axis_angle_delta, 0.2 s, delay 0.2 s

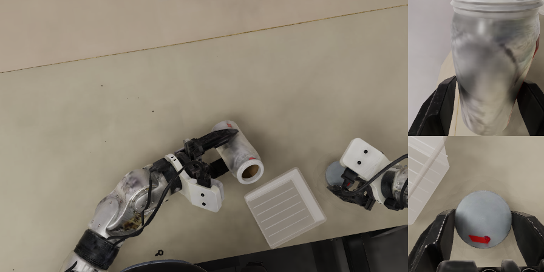R 225 -295 37, 38 46 -80, 76 -65 -1, 50. L 291 -121 75, 37 -91 -19, -53 -4 -85, 50. Camera 56 -38 981, 28 -4 -96, -14 -99 0

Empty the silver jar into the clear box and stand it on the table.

right position: -0.7 -0.8 -2.4; rotation: -0.34 0.34 -0.88 2.2; gripper: 0.9
left position: -0.8 -2.1 0.0; rotation: 0.38 -0.92 0.08 11.9; gripper: 0.8
